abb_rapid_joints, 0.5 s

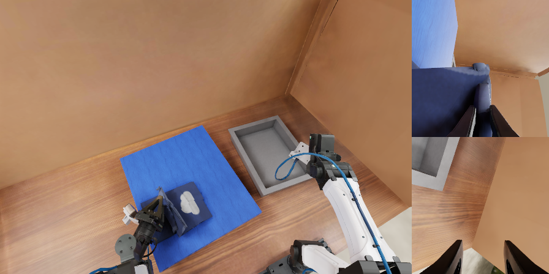R joints -26 64 56 -43 33 -63, 220 -463 234, 22 -73 -65, 31 -58 75, 33. L joints -5 100 17 83 39 -97, 353 113 170, 73 -68 1, 8 10 99, 12. Camera 30 85 905, 55 -25 -80, -41 -91 0
T_ROB_R: MoveAbsJ [-26.3,63.9,56.3,-42.9,33.5,-62.7], vmax, fine, tool0;
T_ROB_R: g_MoveTo 33.3;
T_ROB_L: MoveAbsJ [-5.2,100.4,17.5,83.2,38.5,-96.8], vmax, fine, tool0;
T_ROB_L: g_MoveTo 11.8;

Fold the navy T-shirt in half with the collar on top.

T_ROB_R: g_MoveTo 34.3;
T_ROB_L: MoveAbsJ [-5.1,100.4,17.7,84.2,38.2,-96.6], vmax, fine, tool0;
T_ROB_L: g_MoveTo 0.0;
